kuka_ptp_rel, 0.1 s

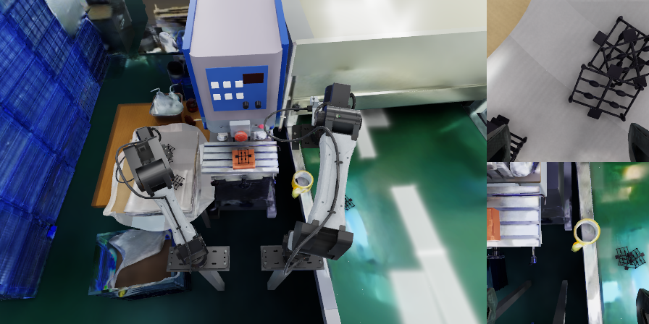R joints -13 77 98 -84 -6 -11, 273 -206 477, 46 0 -89, -1 -100 0, 98. L joints 27 123 72 -12 -4 -12, 417 383 145, 37 26 -89, 63 -78 3, 81. Camera -180 -4 1106, 52 1 -85, -1 -100 -1

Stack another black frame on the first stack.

L: PTP_REL {A1 0.07, A2 1.11, A3 1.74, A4 -1.29, A5 1.37, A6 2.70}
L: GRIP(82.4)
